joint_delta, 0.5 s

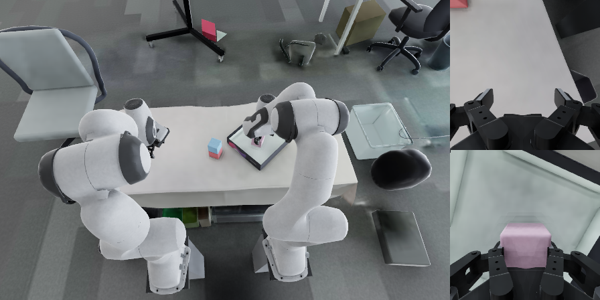R joints -7 35 8 -123 -9 157 81, 557 -230 75, 0 2 -100, -87 48 1, 47. L joints 2 2 4 -145 -1 147 79, 456 294 216, -1 -1 -100, -88 48 0, 85. Camera -162 -6 1209, 51 -2 -86, -8 -100 -2

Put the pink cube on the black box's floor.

R527563475550485512510460
